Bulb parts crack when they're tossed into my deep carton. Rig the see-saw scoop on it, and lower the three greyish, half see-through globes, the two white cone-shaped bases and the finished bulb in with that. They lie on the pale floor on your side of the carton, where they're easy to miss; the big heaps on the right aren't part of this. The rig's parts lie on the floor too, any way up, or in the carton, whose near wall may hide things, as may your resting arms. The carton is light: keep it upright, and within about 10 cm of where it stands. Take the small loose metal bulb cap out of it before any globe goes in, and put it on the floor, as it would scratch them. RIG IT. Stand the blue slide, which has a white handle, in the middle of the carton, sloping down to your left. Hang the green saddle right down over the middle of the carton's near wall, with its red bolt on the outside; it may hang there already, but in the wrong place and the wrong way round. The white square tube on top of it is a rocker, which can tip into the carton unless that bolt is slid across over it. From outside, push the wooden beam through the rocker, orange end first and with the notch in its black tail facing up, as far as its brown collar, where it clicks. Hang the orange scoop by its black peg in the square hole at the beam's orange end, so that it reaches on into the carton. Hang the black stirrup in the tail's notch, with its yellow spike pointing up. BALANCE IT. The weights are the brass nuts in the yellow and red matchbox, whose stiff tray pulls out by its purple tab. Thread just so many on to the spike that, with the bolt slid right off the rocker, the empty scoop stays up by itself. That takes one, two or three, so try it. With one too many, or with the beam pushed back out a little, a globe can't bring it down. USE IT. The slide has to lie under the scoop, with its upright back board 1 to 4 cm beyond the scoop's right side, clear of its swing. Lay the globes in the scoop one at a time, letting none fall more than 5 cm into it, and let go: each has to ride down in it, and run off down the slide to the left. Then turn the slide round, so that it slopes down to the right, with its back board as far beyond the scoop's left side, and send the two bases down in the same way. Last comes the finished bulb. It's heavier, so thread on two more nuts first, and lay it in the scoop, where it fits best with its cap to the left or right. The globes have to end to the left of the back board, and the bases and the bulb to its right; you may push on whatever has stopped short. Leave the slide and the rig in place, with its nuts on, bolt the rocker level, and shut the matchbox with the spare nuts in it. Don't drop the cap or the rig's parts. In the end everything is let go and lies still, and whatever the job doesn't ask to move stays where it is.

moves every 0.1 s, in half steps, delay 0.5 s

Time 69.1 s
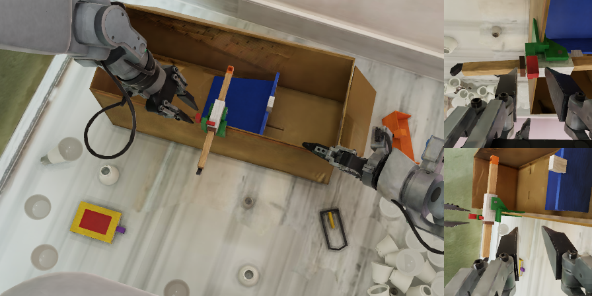C573 R548741323429551548558581499024e608614265 L493738336548587486529499596027e419595317

R627550520499492448500e481496517
R618566517498494458500e492530513
R609578515498496469500
R592600509497498484500
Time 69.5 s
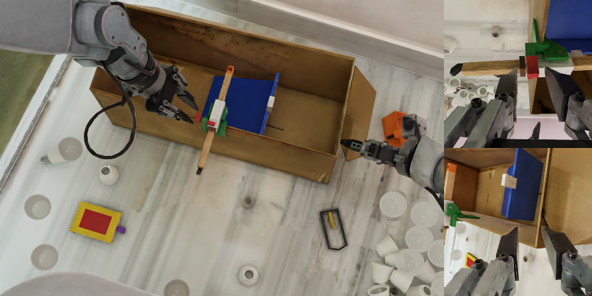C573 R573747326448573544582557501024e608608264 L493738336548587486529499596027e419595317

R577610509
R553606505
R530594502
R510564503
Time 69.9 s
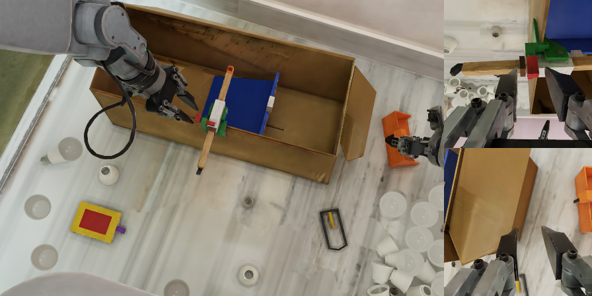C573 R598760330471586542595529505024e605612267 L493738336548587486529499596027e419595317

R503542501
R499518504
R496508501
R496502501
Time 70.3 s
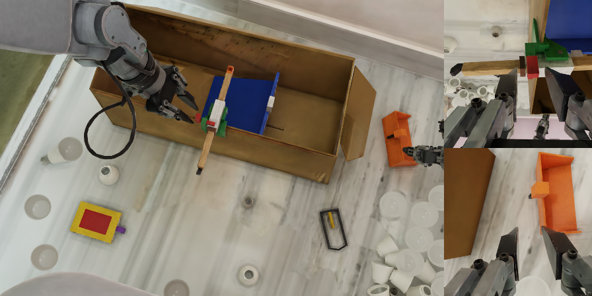C573 R609780331473587541596527505024e604631267 L493738336548587486529499596027e419595317

R496502499
R496502499
R496502499
R496500499
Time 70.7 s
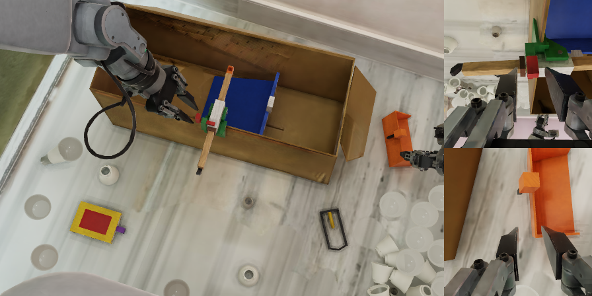C573 R610785331473587541596527505024e602640267 L493738336548587486529499596027e419595317

hold
hold
hold
hold
R501514508
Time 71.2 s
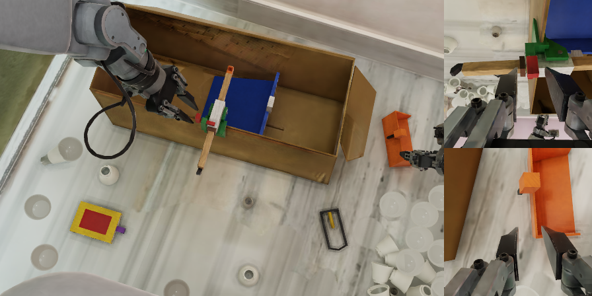C573 R609785331473587541596527505024e602640267 L493738336548587486529499596027e419595317

R503528516
R499540515502498499500
R499542515
R494540515
R493534515
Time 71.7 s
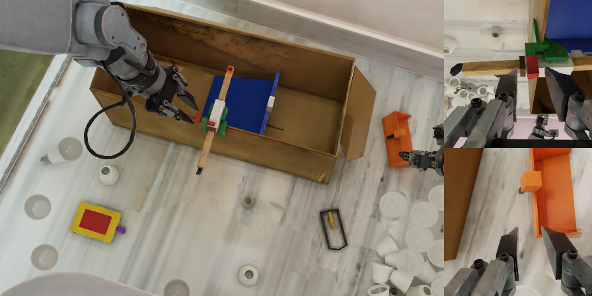C573 R609786332473587541596527505024e601642267 L493738336548587486529499596027e419595317

R496520508
R500508500
hold
hold
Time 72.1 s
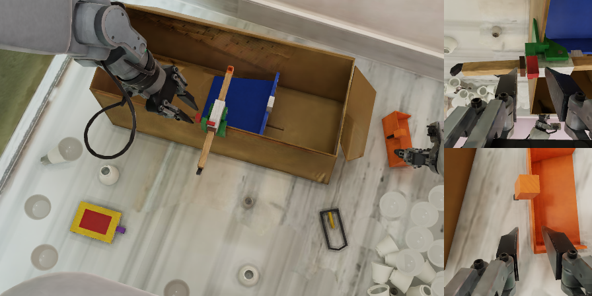C573 R608793335473587542596527506024e598651266 L493738336548587486529499596027e419595317

hold
hold
hold
R502500499500500500475
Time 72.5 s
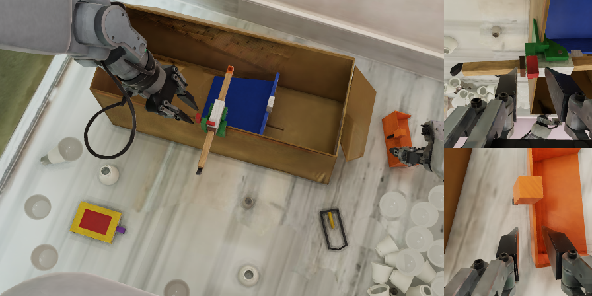C573 R608796336473587542596527506024e596656265 L493738336548587486529499596027e419595317

R502500499500500500475
R502500499500500500486
hold
hold
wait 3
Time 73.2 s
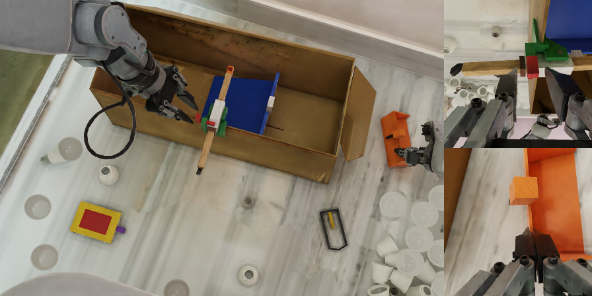C573 R608796336473587542596527506002e596654265 L493738336548587486529499596027e419595316

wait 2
R498476501 L501490504504500499500
R497452499 L504480507508502497500
R494422502511520488498 L513466525513506494500
R485410494519540476498 L521460543518510492500
R454396478519548475498e534354505 L526476550519508493500
R444390473519550475498e517384500 L528494550515506495500
R429378484517546475498 L520506533509506495500
R430376486514542472498 L510506522505504496500
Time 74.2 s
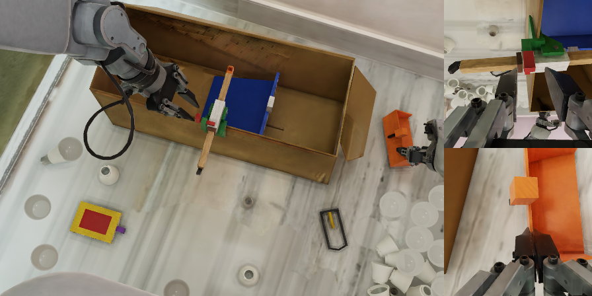C573 R610788337480586547598522502002e599643267 L494735338549586489532494595027e419593316

R423370499509528471498e452430533 L504504511
R424376501504520473498e449434530 L504500505
R419378515499506477498
R409382525493490479498
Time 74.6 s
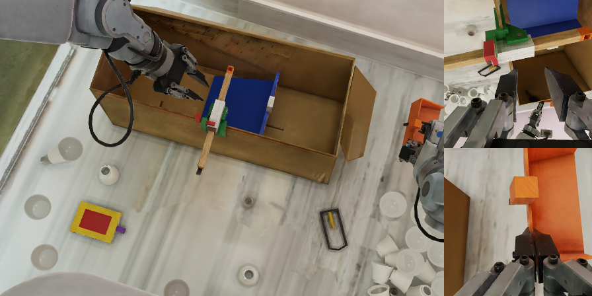C573 R606766334520578559594502467002e601620270 L499732347553585496536482592027e420592316

R406392534486472484498e460412499
R400402541481458488498e485418482
R403422544483450493498
R404440548482444496498
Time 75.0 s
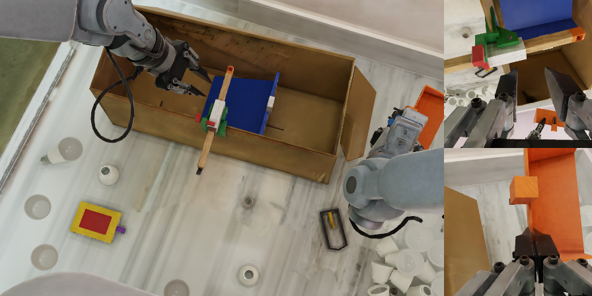C573 R592742334544570556586484452002e592605276 L499733348553585496537481591027e421594317

R413462543482442498498e509458476
R417470548485442499498e521478476
R424486543485444501498
R420488549488442502498
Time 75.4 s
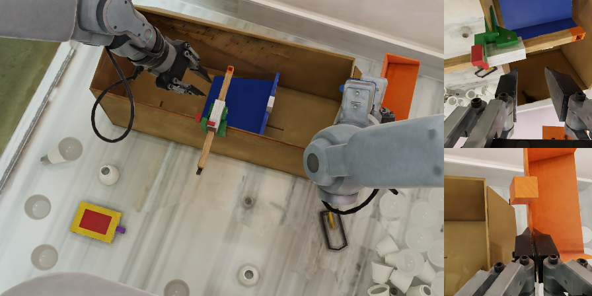C573 R572723341535574558594470480002e584589276 L499733348553585496537481591027e421594317

R426500549488442502498e505512502
R430508549490442501498e510530509
R424522549492442503498
R418530550492440503498
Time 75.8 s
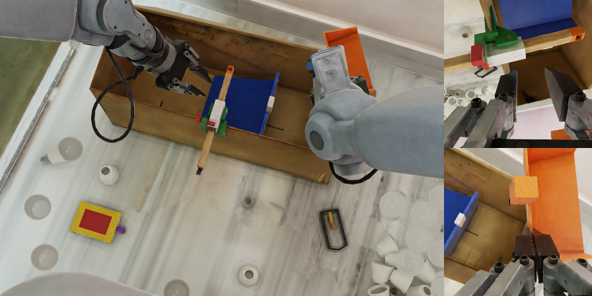C573 R554719348510582557592470527002e584583273 L499733348553585496537481591027e421594317

R422550550494442500498e474576543
R430564554497444499498e475598545
R440572542499456503498
R457572536503464501498
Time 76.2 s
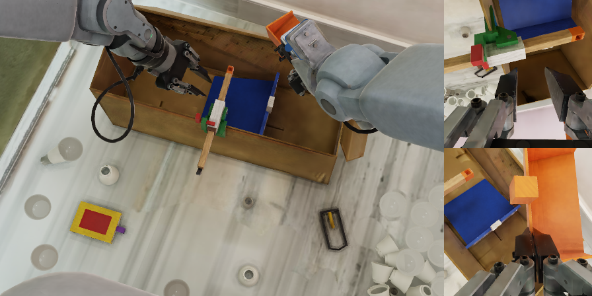C573 R536722356484587548570476567002e583587276 L499733348553585496537481591027e421594317

R484556520502478499498e494574515
R499540511501490497498e515558501
R496514508
R493502504
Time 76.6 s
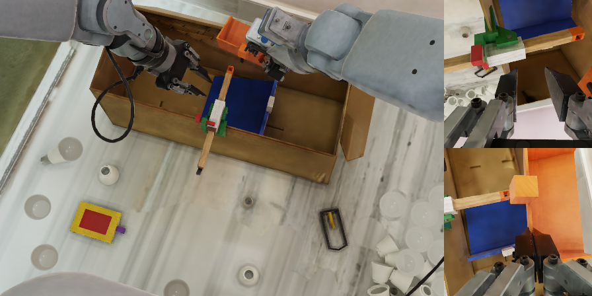C573 R520734364467588534537479590002e578601283 L499733348553585496537481591027e421594317

R497496503
hold
hold
hold
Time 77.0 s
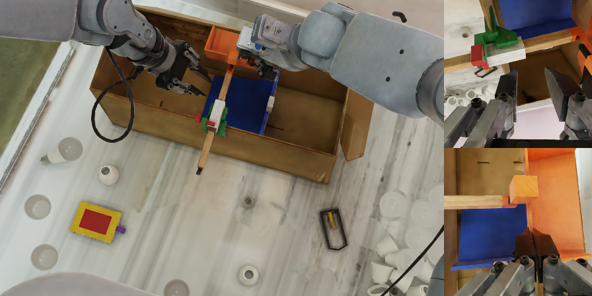C573 R519743367464588531527478594002e576612286 L499733348553585496537481591027e421594317

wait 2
R496504501
R496510501
R496512499e517528494
R497512499e525532492
R496508499
R496508499
R500510500
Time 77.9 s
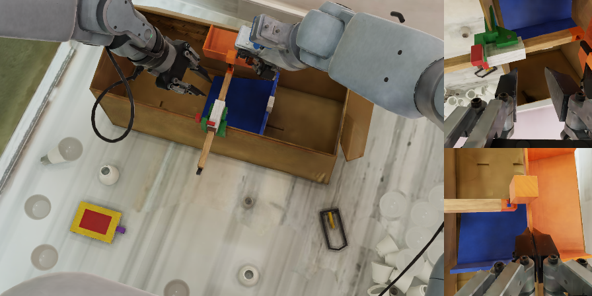C573 R518743367464588531527478594002e576614286 L499733348553585496537481591027e421594317

R502514499e518530492
R499516498e520536491
R495516498
R495516498
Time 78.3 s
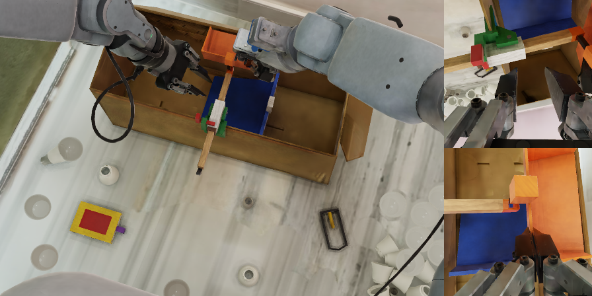C573 R518745367464588531527478594002e579618285 L499733348553585496537481591027e421594317

R499518498
R499518498e510530492
R499518498e512534492
R497516497
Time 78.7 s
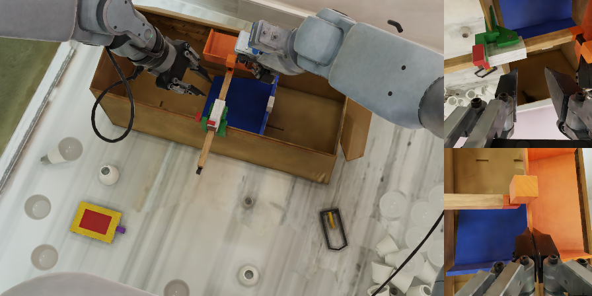C573 R518747367464588531527478594002e581623284 L499733348553585496537481591027e421594317

R497508499
R499504498
hold
hold
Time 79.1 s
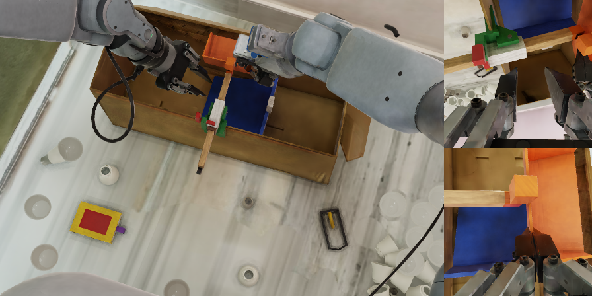C573 R518750367464588531526478594002e581626283 L499733348553585496537481591027e421594317

R497502499500500500520
R497502499500500500520
R499502498500500500516
R500500500500500500505
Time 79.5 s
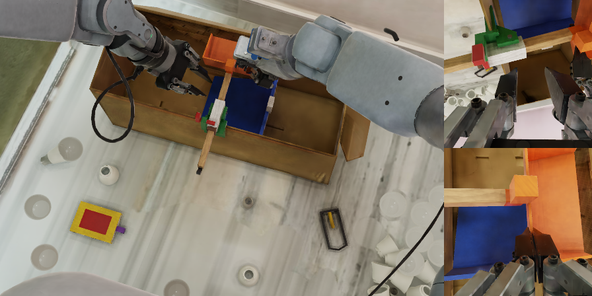C573 R518751367464588531527478594002e582628283 L499733348553585496537481591027e421594317

hold
hold
hold
R508480493
